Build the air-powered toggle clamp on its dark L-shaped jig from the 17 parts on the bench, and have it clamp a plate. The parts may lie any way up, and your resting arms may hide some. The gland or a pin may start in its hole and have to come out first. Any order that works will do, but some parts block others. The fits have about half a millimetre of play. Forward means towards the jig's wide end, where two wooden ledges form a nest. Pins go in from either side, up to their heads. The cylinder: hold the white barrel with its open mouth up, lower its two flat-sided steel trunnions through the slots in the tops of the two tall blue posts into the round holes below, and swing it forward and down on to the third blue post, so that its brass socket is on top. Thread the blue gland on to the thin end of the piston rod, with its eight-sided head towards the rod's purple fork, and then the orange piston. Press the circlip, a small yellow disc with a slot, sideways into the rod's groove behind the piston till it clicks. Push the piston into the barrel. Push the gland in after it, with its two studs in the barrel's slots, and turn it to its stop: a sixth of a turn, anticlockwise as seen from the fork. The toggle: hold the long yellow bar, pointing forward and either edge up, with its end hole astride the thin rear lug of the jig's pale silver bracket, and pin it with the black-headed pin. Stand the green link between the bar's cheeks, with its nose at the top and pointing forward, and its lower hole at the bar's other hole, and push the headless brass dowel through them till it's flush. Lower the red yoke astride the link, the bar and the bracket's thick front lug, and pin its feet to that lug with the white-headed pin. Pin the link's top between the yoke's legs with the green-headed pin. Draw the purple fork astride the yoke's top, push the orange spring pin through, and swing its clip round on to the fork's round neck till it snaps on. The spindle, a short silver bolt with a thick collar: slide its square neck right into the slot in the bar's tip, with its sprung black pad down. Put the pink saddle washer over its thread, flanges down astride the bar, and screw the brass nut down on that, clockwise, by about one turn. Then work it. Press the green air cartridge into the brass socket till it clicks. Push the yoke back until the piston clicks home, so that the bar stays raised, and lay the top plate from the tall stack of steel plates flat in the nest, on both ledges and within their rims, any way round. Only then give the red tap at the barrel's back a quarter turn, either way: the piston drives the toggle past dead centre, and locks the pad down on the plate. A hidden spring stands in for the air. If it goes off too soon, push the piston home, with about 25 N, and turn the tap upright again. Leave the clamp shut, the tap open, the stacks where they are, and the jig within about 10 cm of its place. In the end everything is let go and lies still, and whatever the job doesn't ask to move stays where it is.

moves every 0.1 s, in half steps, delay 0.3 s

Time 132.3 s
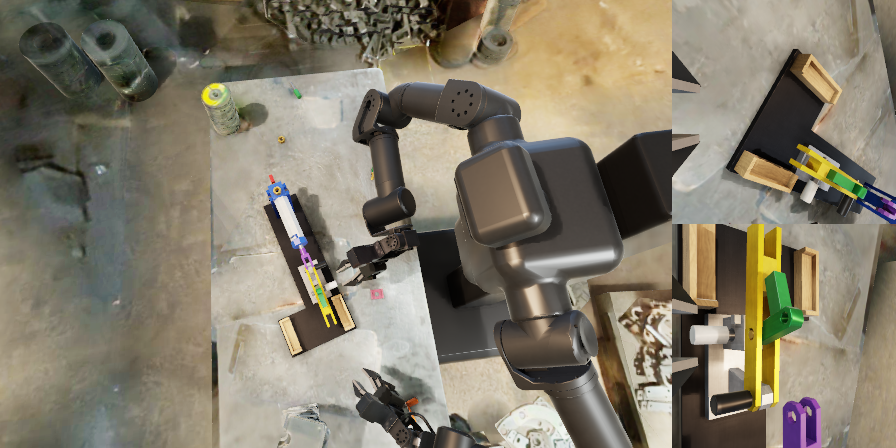C573 R506784301436571471459500591032e537733402 L517783236453568556561480576030e620711191

L506482427470548510500
L503480424469548509500
Re511508500 L501480423469548508500
Re513508501 L496478421469548508500
L494478421469548508500
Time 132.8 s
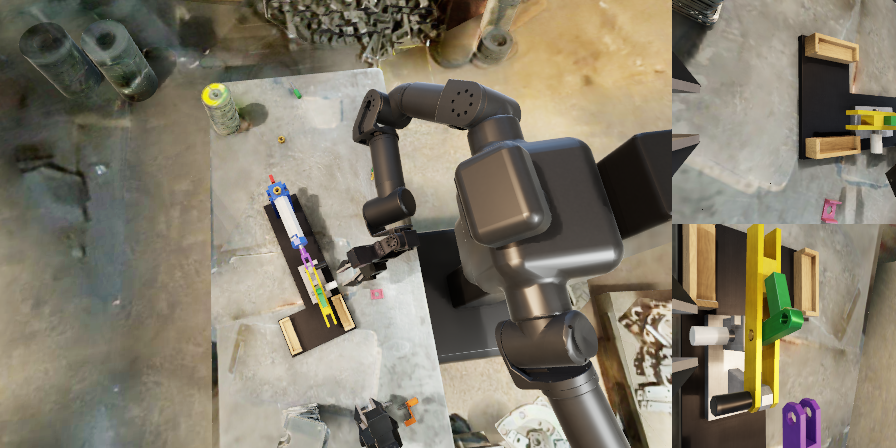C573 R506784301436571471459500591032e537734402 L520779217473580554593507537030e613700185

L491478422469548508500
L488478425469548508500
L486484430470550506500
L486490435470550506500
L487500444473550505500
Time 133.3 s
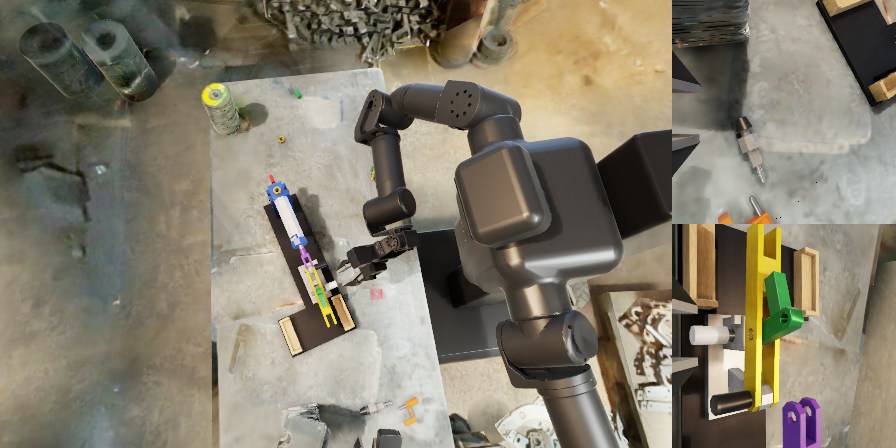C573 R506784301436571471459500591032e539735402 L520774199487591540598517494030e605695182

L489510451475552503500
L490524460476554502500
L494534466478554500500
Re511508500 L500540472481552499500
Re513508501 L503544475484548498500
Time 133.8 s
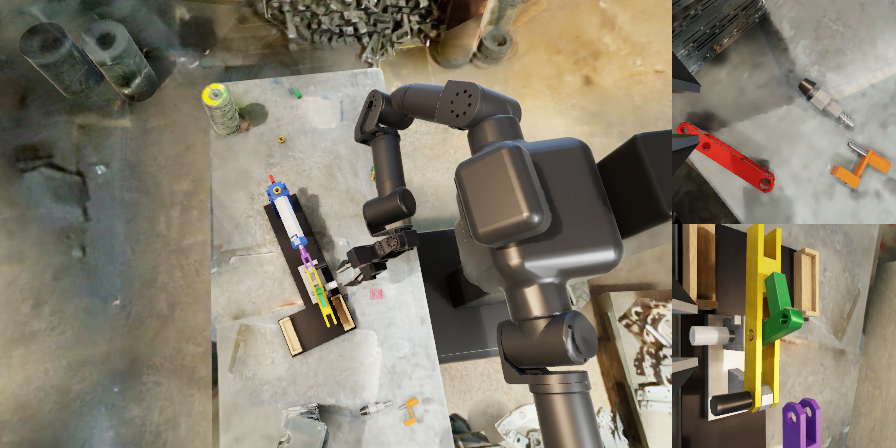C573 R506784301436571471459500591032e539735402 L516773182496599516580513441030e587684180

L504540484486540497500
L502536488489532496500
L503536497496518499500
L504536501
L506522502
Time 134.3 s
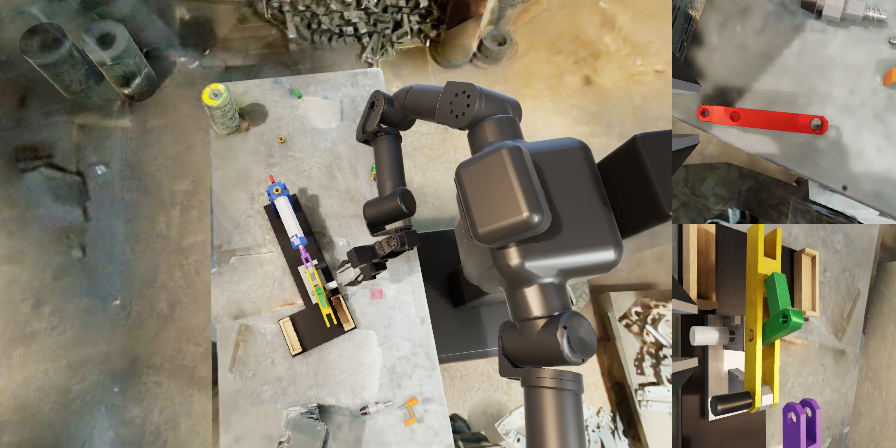C573 R506784301436571471459500591032e540736402 L515783175499600501547501412030e574680182

L504508501
hold
hold
hold
hold
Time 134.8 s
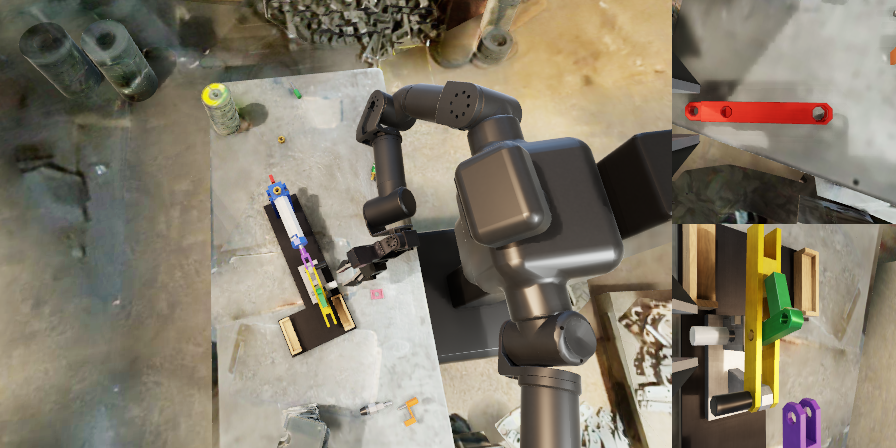C573 R506784301436571471459500591032e540736401 L515788174499600500543500410030e570681183

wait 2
R486520492509500504500 L503526503
R473542486517500506500 L502552505
R467544485511500504500 L507562503
R467540490 L506558500
R470530495 L505546498
R476524495e507510488 L505534498
R486512497e509510493 L503518499
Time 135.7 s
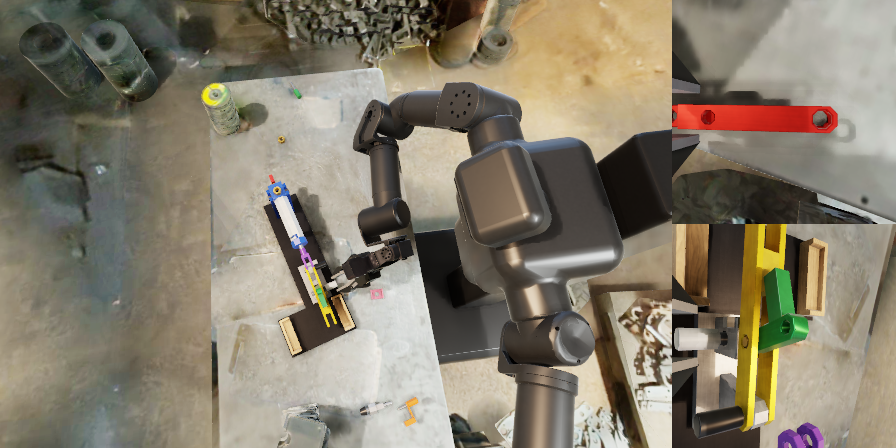C573 R503789298434571475459493591032e538738396 L515796175499600500543501410030e566683184

R497506503 L503506499
R499502504502500501468 L500500500500500500469
R499502502502500501468 L500500500500500500469
R499502502500500500480 L500500500500500500481
R500502500500500500483 L500500500500500500482
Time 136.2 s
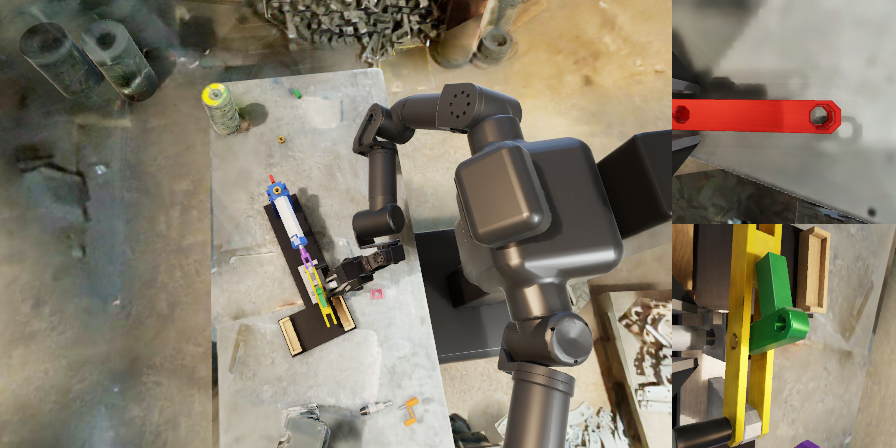C573 R498794296434571476459493591026e539739394 L515804175499600500543500410025e563686186

R500502500500500500483 L500500500500500500482
R500502500500500500483 L500500500500500500482
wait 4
R516502508
R531500514
R542500520
R542500520
R539500517
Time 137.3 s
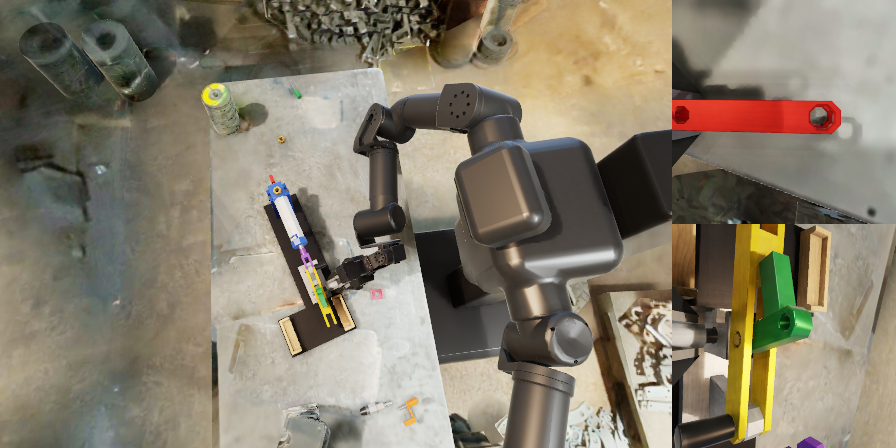C573 R498794297433570476459492591019e539739394 L516804175499600500543500410018e563686186

R535500515e530510516
R519500512e524508509
R505502508
R496498505
R497498503
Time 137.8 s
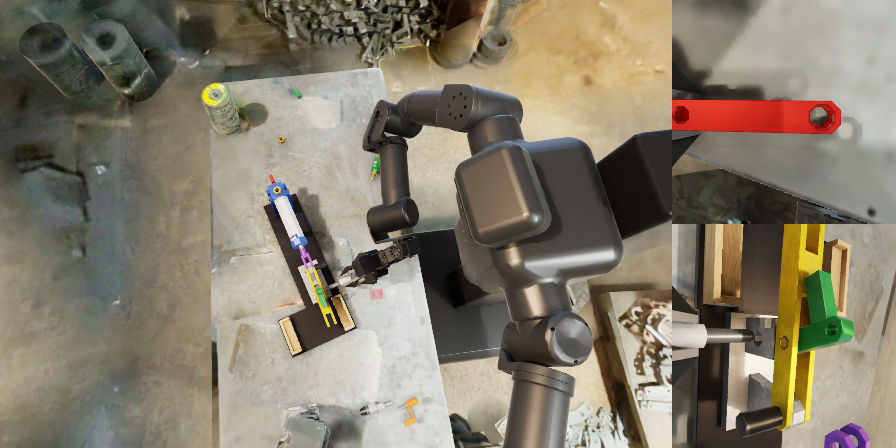C573 R509794301434571476458492591018e545740399 L516804175499600500543500410018e563686186

R497496503
R497496503
R497498503
R497498503
R497498503
R497498503
R497498503
R497498503
R497498503
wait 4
R516500515 L500476500
R532498529 L500450500
R536494563500500494490 L497442518499496502490
R531486587500500489490 L501446537
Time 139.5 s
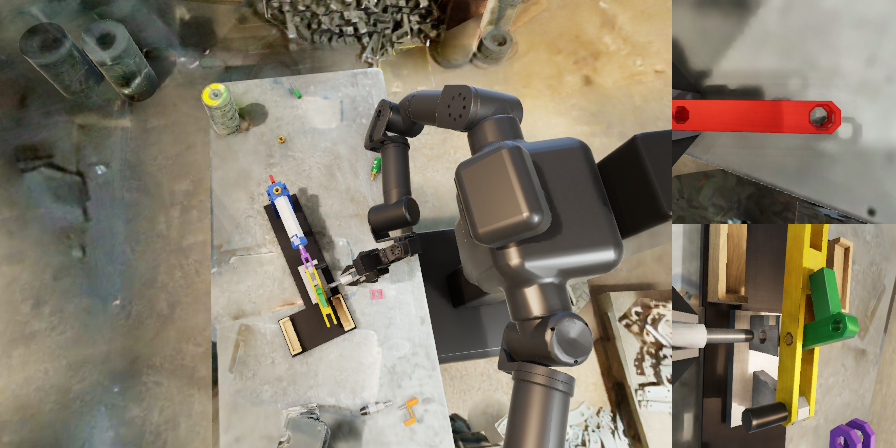C573 R509794302434571476459492591018e546741399 L516804175499600500543500410018e563686186

R503476606499500487490e531432599 L513458580504488501490
R484468609497500484490e526412600 L518466610504478501490
R469488606500502489490 L524474629504470501490
R467508592499502491490 L526478636503464503490
R477532566500502494490 L528486635504462501490
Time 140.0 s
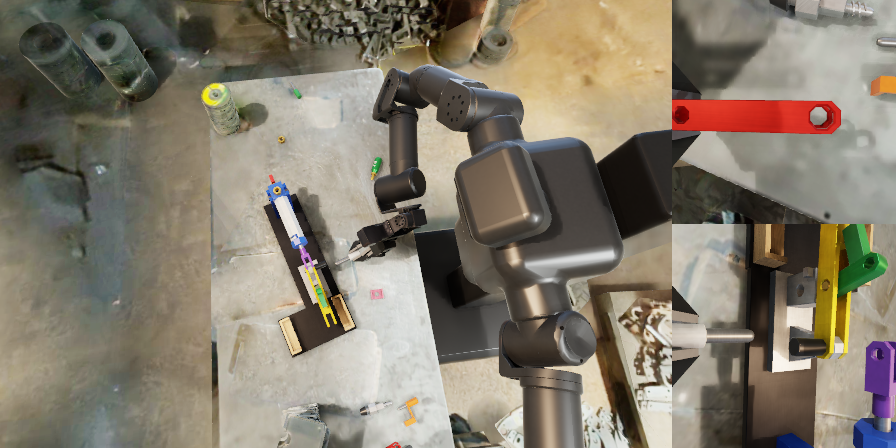C573 R514790322440576475458496591018e552730417 L518791185500600499550498414018e575682182

R483544545 L528494628504462501490
R499544519 L528500618502464501490
R505540508 L532506613503466499490
R505522498 L532510608501472496490
R503510497 L532514608501474496490
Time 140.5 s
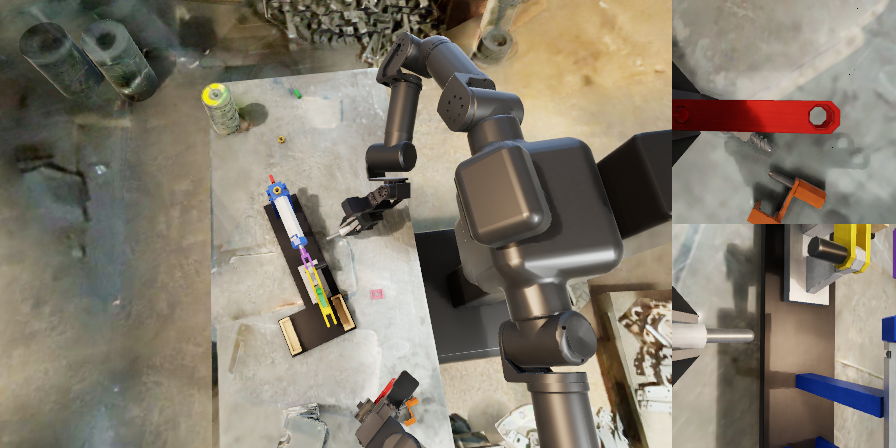C573 R508794338444579475458499591018e555716429 L523788214498600499575500434018e587686180

L528518607503478499490
L530520608503484499490
L525528586501490498490
L519534569503496499490
L510536536
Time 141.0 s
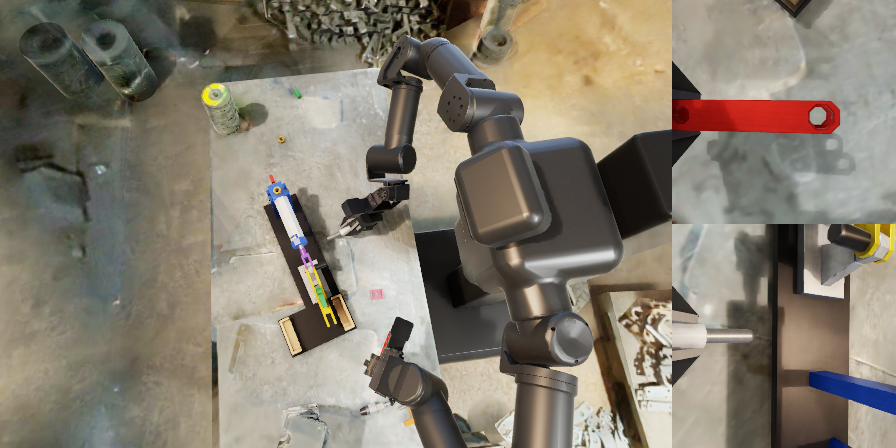C573 R509799340444579476458499591018e556717429 L530791240499600500592501460018e568686184

L504536512
L499522502
L499506504
L497498503
hold
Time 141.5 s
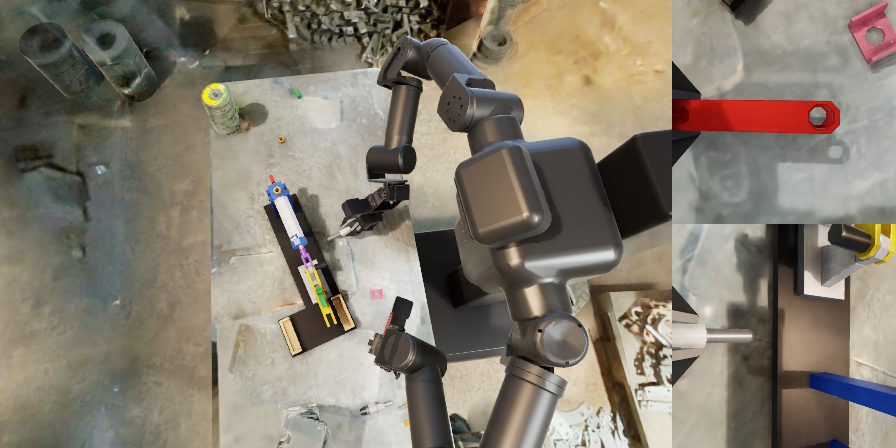C573 R509799339444579475458499591018e556718429 L533800253500600500594500465018e554695192

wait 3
R500506500 L499506502
R500514500 L499514502
R502518501 L499518502
R502518501 L499518502
R502510501 L502512501
R502504501 L502504501
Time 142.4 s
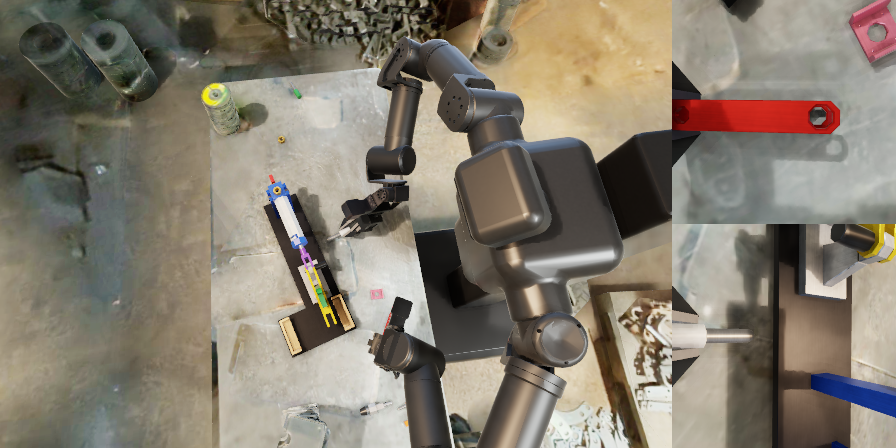C573 R509801339444579475458499591018e556718428 L533802253500600500594501465018e553697192

hold
hold
R502500501502500501515 L500502500500500500514
R502500501502500501515 L500502500500500500514
R502502501501500498513 L500500500500500500512
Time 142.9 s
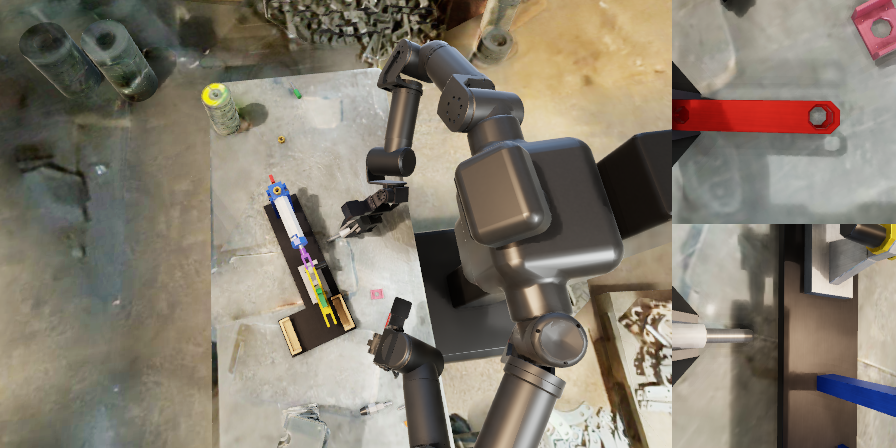C573 R509802339444579475458499591018e556719428 L533804254500600500594501465018e553698193

L501500503
hold
hold
hold
hold
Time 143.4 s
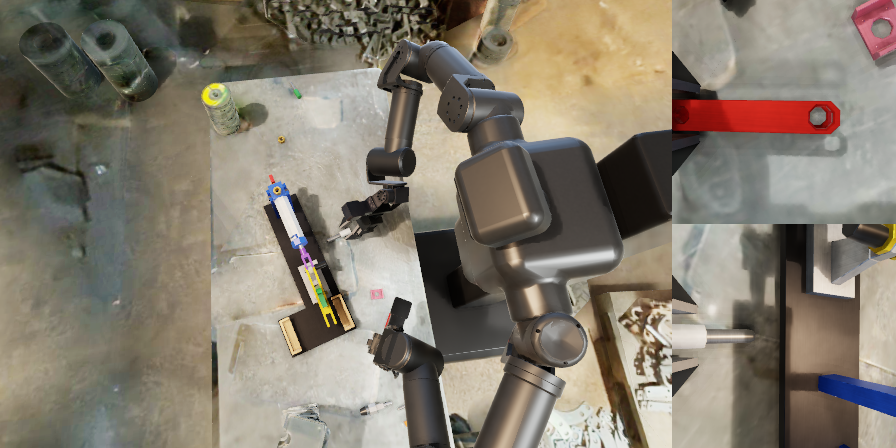C573 R509803339444579476459499591032e556719428 L533804254500600500594501465030e553698193

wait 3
R513482505 L500476500
R527464512 L500454500
R534456524 L496440494
R533456532 L497436492504500500500
R509464566501512498500 L490446481517500496500
R487474596500520496500 L487458472525500490500
R471476617500530496500 L480472458530496490500
R464474623500538496500 L479480460534496489500
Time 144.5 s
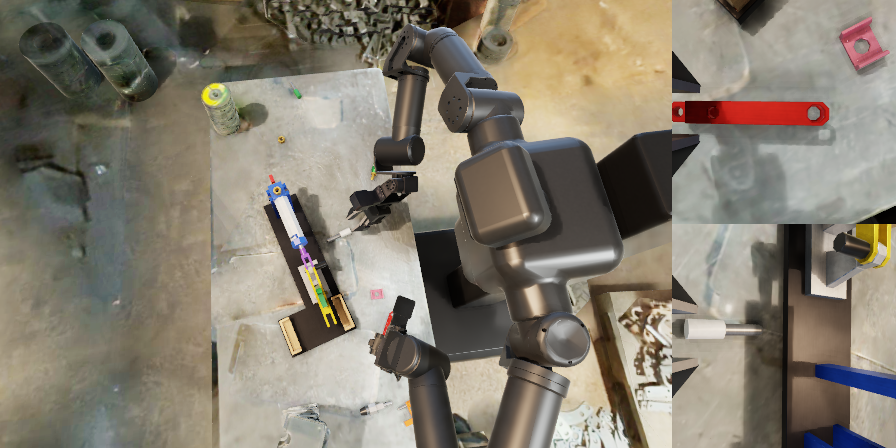C573 R514794343444579475458499591032e558712433 L533793253500600502594500465031e556691190

R462476623500544494500 L482488457537496486500
R458476621498550493500 L483494459540496485500
R453478619498554495500 L481500459540496485500
R450480620500554496500 L485506460541498483500
R450484616498556493500 L488514463541500483500
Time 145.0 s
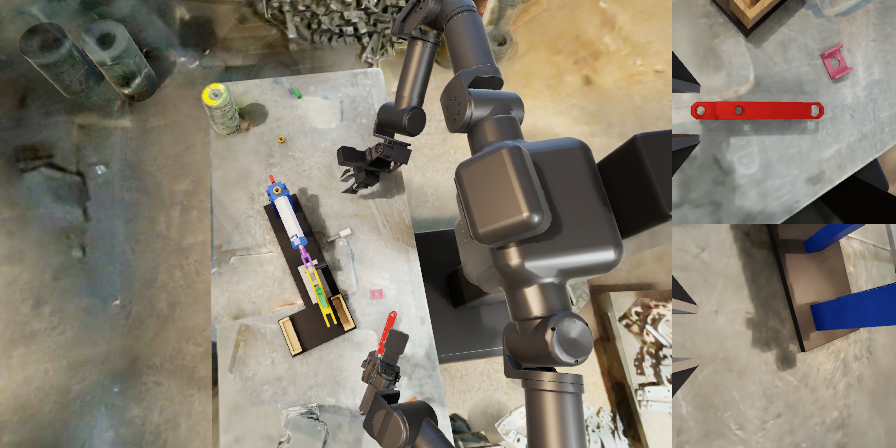C573 R508788371444582491488502599032e563690440 L532785248513594533593500464031e578687181

R446484614498556495500 L492520465539500483500
R443486615500556496500 L499526470537500482500
R445488618500556494500 L501530475534500483500
R441490617500554496500 L507534488526500487500
R439494616500552496500 L510536497521500489500
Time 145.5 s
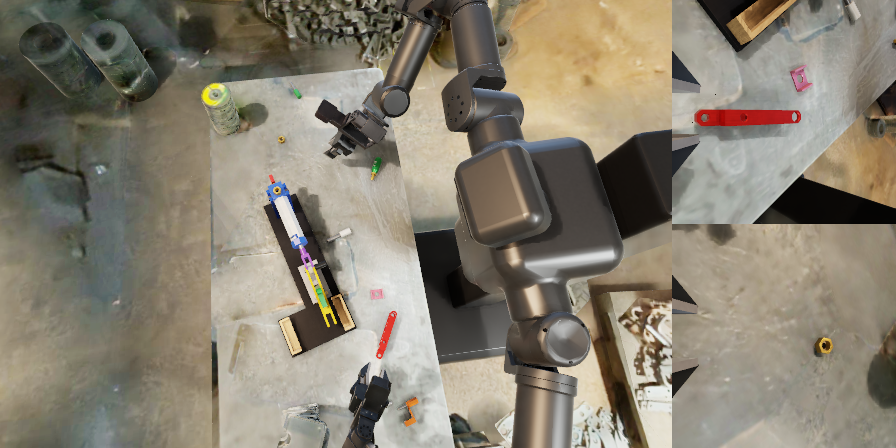C573 R496785401453587515538505592032e565680441 L527785241524570567594502465031e570691184

R442500619498548495500 L513530511511500493500
R442502619499542497500 L516528521
R449504613501534498500 L508510514
R453508602499528497500 L505502504
R463508586499520497500
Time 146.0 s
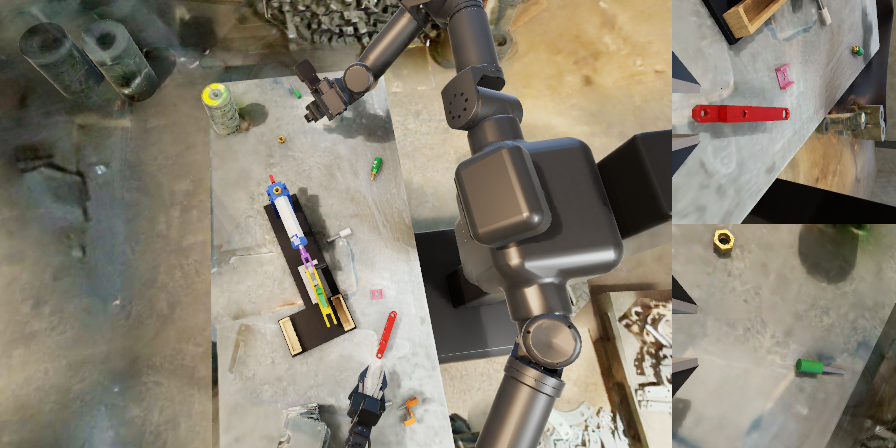C573 R483784431472591532578502563032e563683440 L528791240530550582594500465031e559707193

R469508572501514498500
R481516544500506500500
R490526522e495534492
R499518508e500526496
R507514503
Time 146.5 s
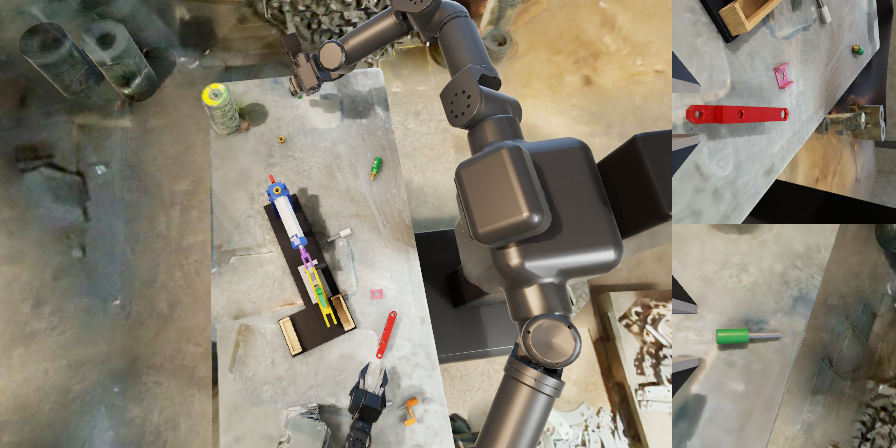C573 R472787456482591536590500544032e557692438 L529792242530550582594501465031e558707193

R505502504
R504502501
hold
hold
hold
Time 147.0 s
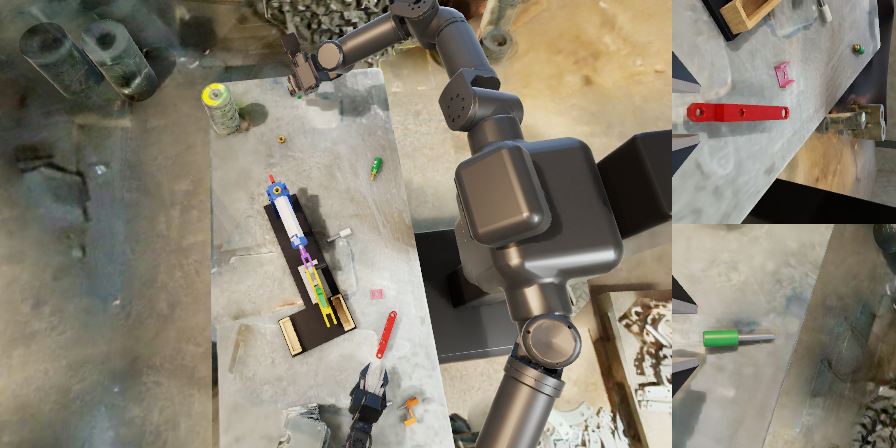C573 R471790458481591536590501544032e556697437 L529792242530550581594500465031e558707193

R500524511503498499500 L507516522
R497548520503496499500 L514530542
R495560519 L520530548
R492554521501498498500 L520526544
R494540517 L516522536
R496530511 L513516528
R497516507 L508508514
R499506502 L504502506
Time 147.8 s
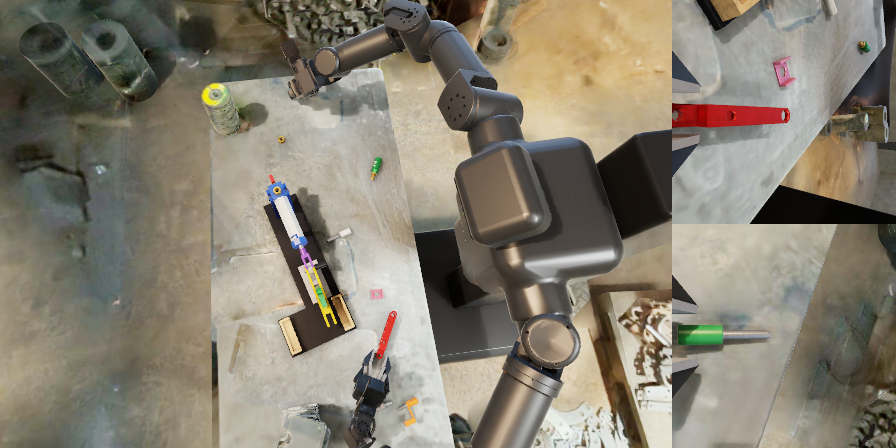C573 R470801462481591537588499547032e553704434 L532799251529550581594501466031e557710195

R499500502500500500468 L501502503500500500469
R500500500500500500468 L501502503500500500469
R500500500500500500480 L502500501500500500481
R500502500500500500486 L502500501500500500482
R500502500500500500485 L500500500500500500482
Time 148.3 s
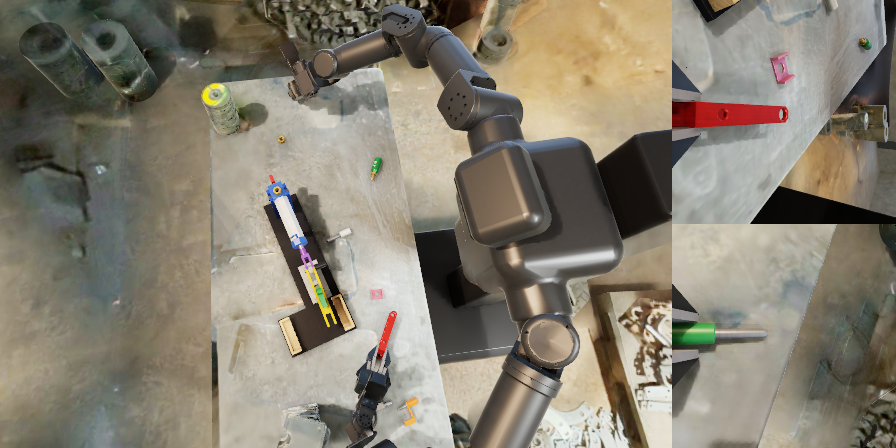C573 R469803463482591537589499546018e551707432 L533800253530550581594501465019e557710195

R500502500500500500485 L500500500500500500482
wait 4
R501476498 L500476500
R501452498 L500450500
R507438481499498502490 L496434500497500507490
R513440456497496503490 L494432500493500512490
R529444419492488503490 L490422503487498529490
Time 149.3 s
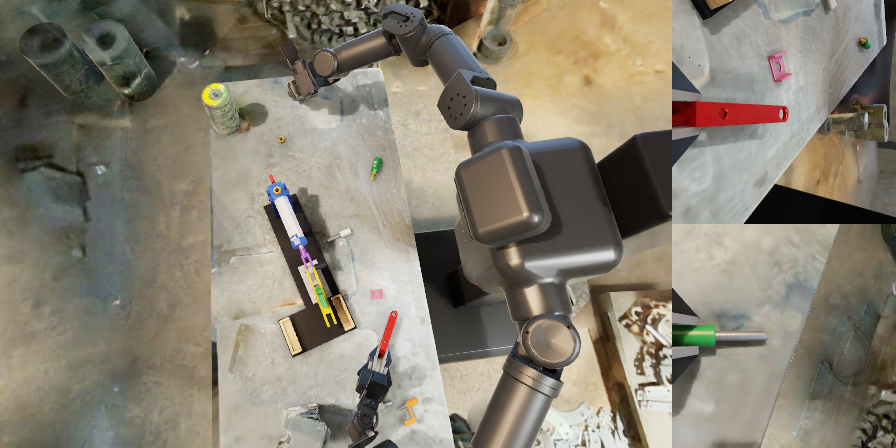C573 R470803463482591536588499547016e551706433 L534799253530550581594500466018e557709194

R538440401490484505490 L488416508480498546490
R547444392487480506490 L483410523481502555490
R551452389485476507490 L480412535481506557490
R560462388481474506490 L471416543479512556490
R561466389478472507490 L466420545476516553490
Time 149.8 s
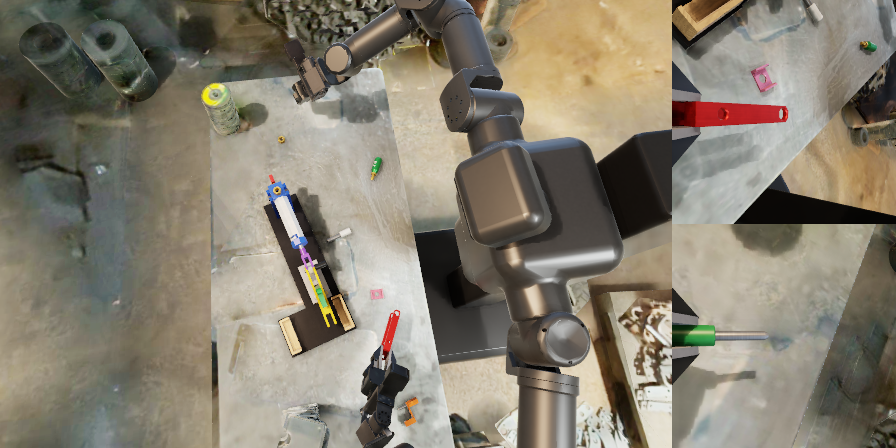C573 R475786445475593528584507553016e560687439 L533781253516567573592517464018e575691182

R563472389477468509490 L447422549472516551490
R564478387477468509490e513430488 L435424554470516551490
R565484386475466510490e509444488 L422420560469516548490
R565490386473464509490 L416416564468516544490
R567498386471464508490 L415416571466514539490
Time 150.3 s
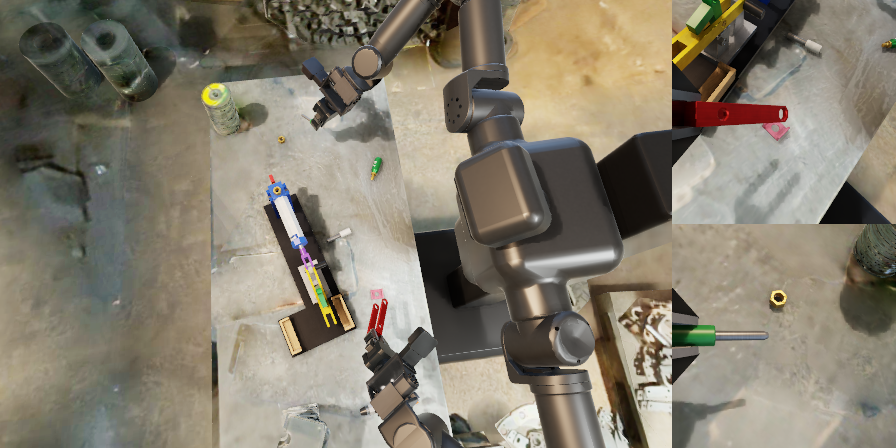C573 R487777418463593504569524568016e566667440 L525765261489582556574545449018e592688180

R565500386470462510490 L418418576467512537490
R564504383470462510490 L426434581459512534490
R560506382470464510490 L433450581450510530490
R556508376470464510490 L453484563449508521490
R551508376471464508490 L464512538450502513490
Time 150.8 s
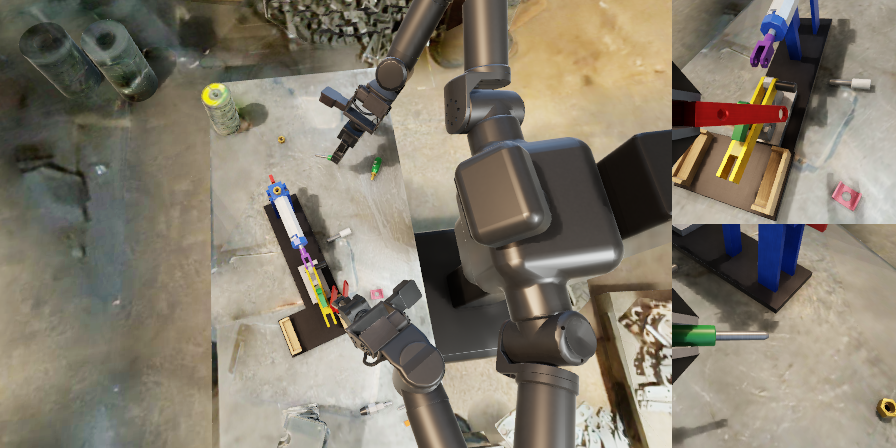C573 R503774384458583463536553577016e568661439 L501743278459586528547547426018e560673189

R544508373473466509490 L482544514468498505490
R533506373475470510490 L491560507486500503490
R525502371475472510490 L501560498494498500490
R518502372475472510490 L503546499
R510500371479476509490 L500524500
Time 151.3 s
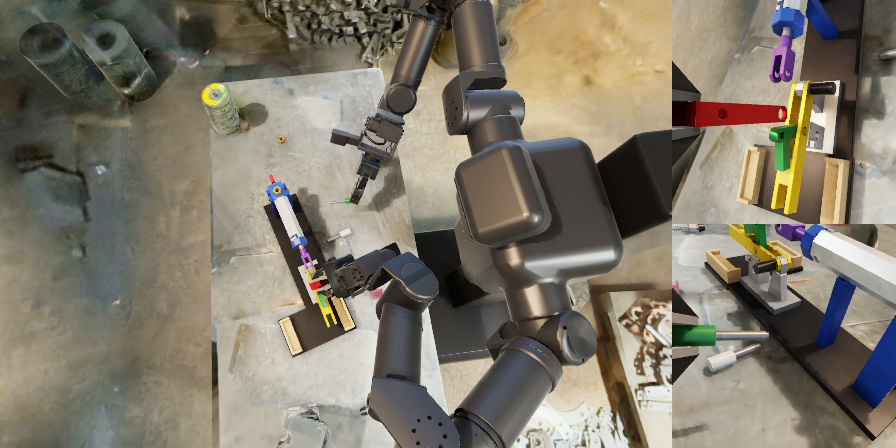C573 R515776355466567434507572569016e565675441 L491742289447584499540523411018e532660216

R499496371482480508490 L500508500
R493490378485484507490
R485488387489488507490e486608446
R481488409492492505490e489588449
R478490429492496503490
